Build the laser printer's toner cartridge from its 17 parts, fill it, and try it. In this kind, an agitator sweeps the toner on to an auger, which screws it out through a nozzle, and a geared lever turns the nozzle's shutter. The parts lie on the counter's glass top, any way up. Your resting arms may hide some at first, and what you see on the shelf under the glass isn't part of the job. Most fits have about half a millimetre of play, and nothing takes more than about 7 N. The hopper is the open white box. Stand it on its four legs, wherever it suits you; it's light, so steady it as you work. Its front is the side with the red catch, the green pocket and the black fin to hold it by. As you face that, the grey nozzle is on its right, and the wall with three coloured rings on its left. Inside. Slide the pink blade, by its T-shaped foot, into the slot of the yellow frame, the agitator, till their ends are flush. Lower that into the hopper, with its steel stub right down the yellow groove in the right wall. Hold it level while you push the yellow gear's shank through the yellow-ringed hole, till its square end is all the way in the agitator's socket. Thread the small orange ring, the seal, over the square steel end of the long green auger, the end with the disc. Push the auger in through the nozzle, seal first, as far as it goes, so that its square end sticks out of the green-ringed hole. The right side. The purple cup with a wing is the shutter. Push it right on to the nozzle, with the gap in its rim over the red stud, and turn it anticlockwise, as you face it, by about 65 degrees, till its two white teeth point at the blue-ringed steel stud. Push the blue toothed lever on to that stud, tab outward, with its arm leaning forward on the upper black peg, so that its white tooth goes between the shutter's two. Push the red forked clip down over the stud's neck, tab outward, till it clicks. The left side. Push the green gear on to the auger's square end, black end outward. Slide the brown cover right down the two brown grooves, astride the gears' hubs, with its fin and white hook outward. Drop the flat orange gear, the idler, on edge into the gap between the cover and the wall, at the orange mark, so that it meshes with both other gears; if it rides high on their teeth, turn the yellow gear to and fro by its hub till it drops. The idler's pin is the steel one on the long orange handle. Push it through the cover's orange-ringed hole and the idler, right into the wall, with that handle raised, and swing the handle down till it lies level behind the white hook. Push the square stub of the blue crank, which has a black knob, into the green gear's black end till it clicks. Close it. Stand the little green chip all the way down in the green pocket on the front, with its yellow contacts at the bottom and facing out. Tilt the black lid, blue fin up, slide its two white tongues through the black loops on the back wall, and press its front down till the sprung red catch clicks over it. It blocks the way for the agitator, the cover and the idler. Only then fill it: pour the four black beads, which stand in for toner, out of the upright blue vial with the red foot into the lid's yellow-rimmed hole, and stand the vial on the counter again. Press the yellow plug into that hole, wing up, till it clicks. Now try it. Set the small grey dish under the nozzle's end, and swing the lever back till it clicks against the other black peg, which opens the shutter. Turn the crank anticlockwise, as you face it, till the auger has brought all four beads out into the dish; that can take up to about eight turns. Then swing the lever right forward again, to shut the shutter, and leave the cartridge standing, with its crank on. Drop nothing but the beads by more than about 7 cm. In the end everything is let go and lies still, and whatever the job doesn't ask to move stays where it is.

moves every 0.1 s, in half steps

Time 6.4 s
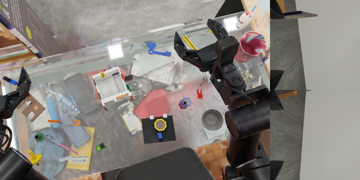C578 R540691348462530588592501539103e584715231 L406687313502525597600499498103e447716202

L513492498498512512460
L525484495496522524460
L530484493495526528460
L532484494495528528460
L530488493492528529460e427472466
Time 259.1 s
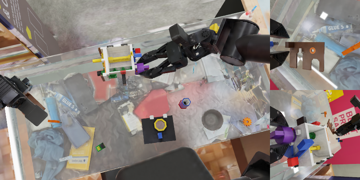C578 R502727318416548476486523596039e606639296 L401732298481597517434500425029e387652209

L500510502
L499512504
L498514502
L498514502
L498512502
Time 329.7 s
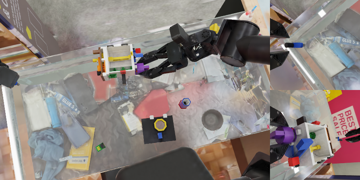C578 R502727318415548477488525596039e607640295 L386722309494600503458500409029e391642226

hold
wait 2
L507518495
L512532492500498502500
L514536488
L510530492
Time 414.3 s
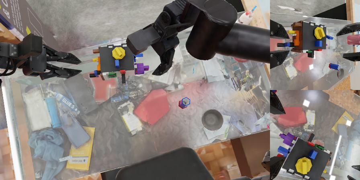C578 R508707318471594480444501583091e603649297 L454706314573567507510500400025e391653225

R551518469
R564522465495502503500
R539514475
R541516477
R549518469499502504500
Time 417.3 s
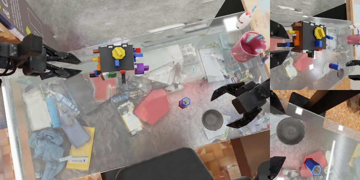C578 R571729281457587475450500587091e645632238 L454706314573567507510500400025e391653225

R516506493
R518508491
R516506491
R509504494
R504502499
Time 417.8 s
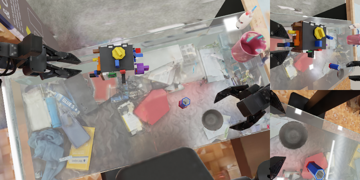C578 R573730280456587476450500587091e645631236 L454706314573567507510500400025e391653225

hold
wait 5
R485508491498502502500
R474514485
R471512480
R478514486
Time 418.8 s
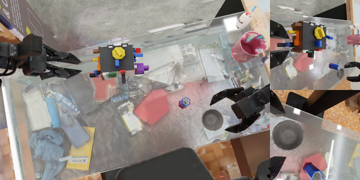C578 R570732278456586476452500588091e645632238 L454706314573567507510500400025e391653225

R483516491
R487514491
R491508494
R493508495
R493510495
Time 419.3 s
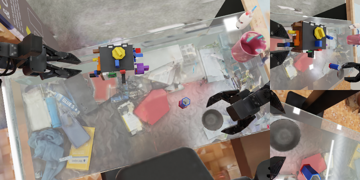C578 R568735276456586475452500588091e645633239 L454706314573567507510500400025e391653225

R491512494
R491512494
R493506497
R496502497
hold
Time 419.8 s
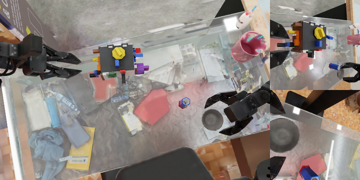C578 R567737276456586475452500587091e645634241 L454706314573567507510500400025e391653225

hold
R498500500500500502460
R498500500500500502460
R500500500498502500460
R500500500500502500460
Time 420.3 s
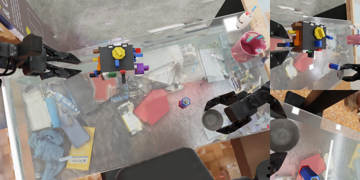C578 R566737276455586475452500588075e645634240 L454706314573567507510500400025e391653225

R498500500500500500460
R500500500500500500460
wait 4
R498472500
R496442501
R472432531502506500490
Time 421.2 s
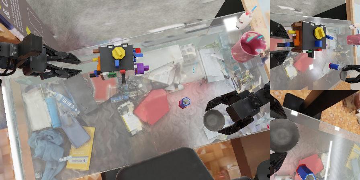C578 R566730276455586474453502588075e645632239 L454706314573567507510500400025e391653225

R449436555504512499490
R440448558506512501490
R443458552504510501490
R448464551502510500490
R443472552504510503490
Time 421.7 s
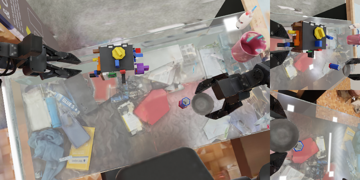C578 R553720288453586480465502593075e644637248 L454706314573567507510500400025e391653225

R443480554504510501490
R443484552502512500490
R443494554504512501490
R445506555504512501490
R444510550502510502490
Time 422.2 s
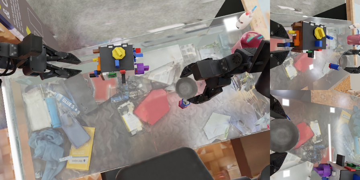C578 R539720301451586487476501597075e638645263 L454706314573567507510500400025e391653225

R448518549502510502490
R450528548502512500490
R454530540500510500490
R470520521e474532528
R476516518500504500490e480530519
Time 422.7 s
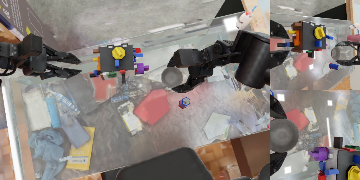C578 R529726311450586491483501599075e630653274 L454706314573567507510500400025e391653225

R475518522500506500490
R476516520500506500490
R483512517
R485510513500504502490
R488508512
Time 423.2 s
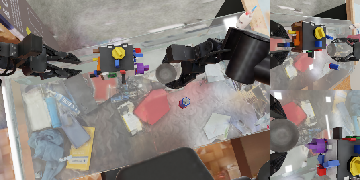C578 R525729315450586493488501599075e626658278 L454706314573567507510500400025e391653225

R488508510
R488506510500502500490
R490506510
R490506508500502500490
R495504507
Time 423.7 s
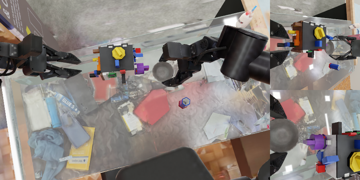C578 R523731317450586494489501599075e624659280 L454706314573567507510500400025e391653225

hold
hold
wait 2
R490520498
R480540498
R467532492500502500490
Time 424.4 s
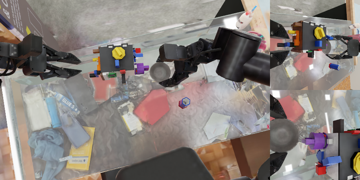C578 R520736318450586495490500600075e622662281 L454706314573567507510500400025e391653225

R457514492
R451500491
R454498493
R472498497
R476498497
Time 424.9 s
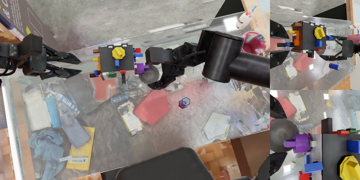C578 R510737316450586495491500600076e615666285 L454706314573567507510500400025e391653225

R476498499
R476498497
R482498499
R487498502
R487500502
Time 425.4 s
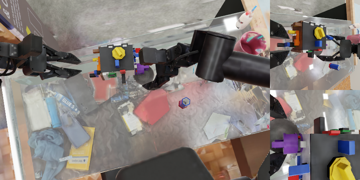C578 R505737315450586495490500600076e611668287 L454706314573567507510500400025e391653225

R487500502
R486502499
R488502498
R494502499
hold
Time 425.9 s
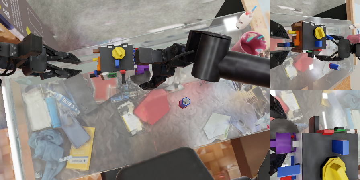C578 R503737315449586495490500600076e609668288 L454706314573567507510500400025e391653225

hold
hold
hold
R502502498498500498514
R502502498498500498513
R500502500500500500511
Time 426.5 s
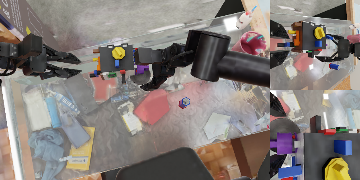C578 R503738315451587495491501600084e608668289 L454706314573567507510500400025e391654225

R498496502502498502505
hold
hold
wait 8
R512476502 L512498502501500496500
R526454503 L526498505501500494500
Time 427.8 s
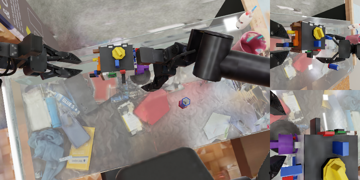C578 R505734315450586494489501599087e610667288 L456706314574566508510500400025e391654225

R533442508 L532498504501500492500
R533442506 L534498502500502492500
R531440510504500503500 L532498504500502492500
R528440511507500507500 L531496506501500492500
R515452515513498517500 L529498506501500492500
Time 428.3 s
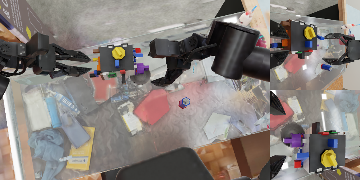C578 R512719317446584497489496599087e619659284 L463705316579561508510500400025e392656227

R503466517518496526500 L532498504501500492500
R502482513517494528500 L532498504501500492500
R504486511518494526500 L532496502500500492500
R502488511518496526500 L532498502500500492500
R500486512518496526500 L532498504501500492500
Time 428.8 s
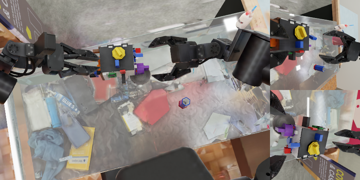C578 R510711322426566508487474596087e630657273 L471704317583555509510500401025e394658229

R505498507508498514500 L520498502
R507500507506498511500 L518498501
R500492508511498518500 L520498504501500496500
R504498509509498516500 L522496502501502494500e507516505
R504506503503500507500 L514500501e506514503
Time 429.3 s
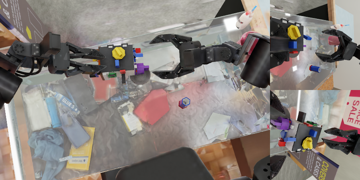C578 R510708324417555511488464592087e633656269 L475704317585552509510501400025e394659230

R503502507505500507500 L512502500
R501496506508498512500 L512502500498500498500
R503500507506498511500 L516498503499500496500
R501500506506498511500 L516498503
R501500506504500509500 L512498502501500496500
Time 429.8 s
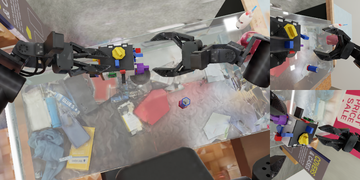C578 R509705325412545513490456589087e634657267 L478704318586550508509500400025e395661231

R502506502 L506500501
R502508500
R502506500
R500506500
R500506500
R500506500
R500506500
R500504500
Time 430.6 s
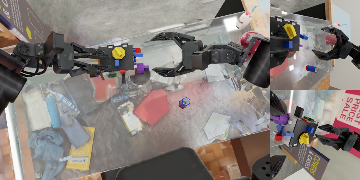C578 R509706326411544513491456589087e634657267 L479704318587549508509500400025e396661231

hold
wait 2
L510506502
L518510501
L520514500500500502500
L517514497
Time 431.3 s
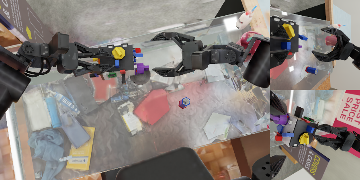C578 R509706326411544513491456589087e634657267 L481705319586550509510501401025e396662232

L511508496
L509506498
L510508500
L513510498
L513510498
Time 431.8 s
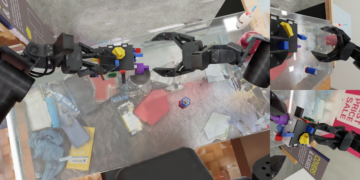C578 R509706326411544513491456589087e634657267 L484707319586550509510501401025e397663233

L511508498
L507504497
L503504496
L500502498
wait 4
L500502498500500500474
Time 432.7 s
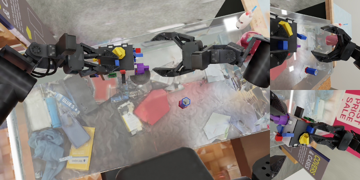C578 R509706326411544513491456589087e634657267 L485707319586550509510500400022e397663234

L500502498500500500474
L500502500500500500481
L498500500500500500481
L498500500500500500481
hold
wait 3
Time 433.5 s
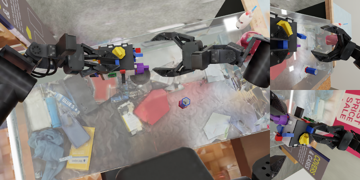C578 R509706326411544513491456589087e634658268 L485707318586550509510500400020e397663234

R483510503500500500460
R469520504500500500460
R469516502500500500460
R475510503500500500460
R478506506502500500470
